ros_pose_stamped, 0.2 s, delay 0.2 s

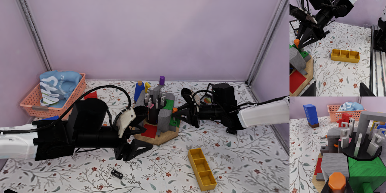R 358 -98 141, 26 92 -29, 96 -26 1, 18. L 171 18 225, 27 -87 -40, -95 -30 2, 62. Camera -171 12 679, 76 2 -65, 2 -100 0
right_pose: {position: {x: 0.3575, y: -0.0981, z: 0.1410}, orientation: {x: -0.638, y: -0.489, z: -0.475, w: 0.358}}
right_gripper: {position: 0.0176}
left_pose: {position: {x: 0.1710, y: 0.0183, z: 0.2249}, orientation: {x: 0.678, y: -0.491, z: 0.438, w: 0.328}}
left_gripper: {position: 0.0621}

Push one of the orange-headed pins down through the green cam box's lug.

right_pose: {position: {x: 0.3596, y: -0.1024, z: 0.1306}, orientation: {x: -0.642, y: -0.493, z: -0.470, w: 0.352}}
right_gripper: {position: 0.0046}
left_pose: {position: {x: 0.1710, y: 0.0184, z: 0.2247}, orientation: {x: 0.678, y: -0.491, z: 0.437, w: 0.328}}
left_gripper: {position: 0.0623}
